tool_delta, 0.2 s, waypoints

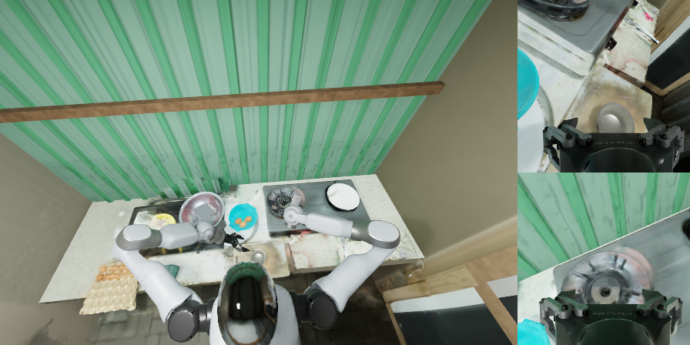R 160 1048 630, 7 72 69, 94 19 -29, 102. L -102 1187 413, 72 69 -1, 38 -41 -83, 101. Camera 1334, -2 77 63, 100 3 0

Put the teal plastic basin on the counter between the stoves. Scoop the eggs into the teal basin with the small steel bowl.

done
